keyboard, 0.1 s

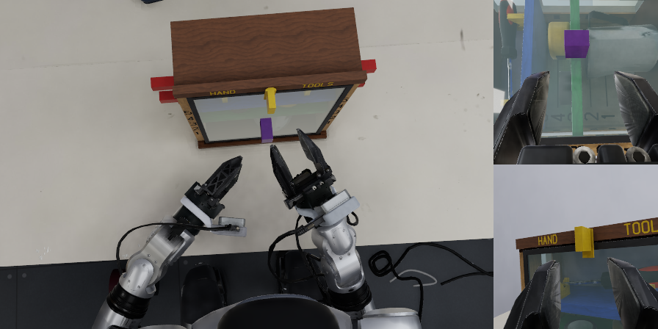R 57 572 127, -43 -53 73, 85 3 52, 38. L -17 697 119, 65 1 76, -1 100 0, 49. Camera 831, 0 99 17, 100 0 0

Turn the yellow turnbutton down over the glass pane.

esc
